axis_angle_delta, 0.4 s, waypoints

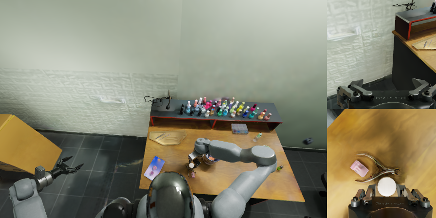R 352 -181 15, -10 14 -98, 81 58 0, 42. L 307 589 284, 73 -39 -57, -47 -88 0, 102. Camera -69 2 1272, 62 2 -78, 0 -100 -3

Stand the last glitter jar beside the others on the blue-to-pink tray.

right position: 0.1 -0.1 0.0; rotation: -0.05 -0.32 -0.95 0.5; gripper: 0.0
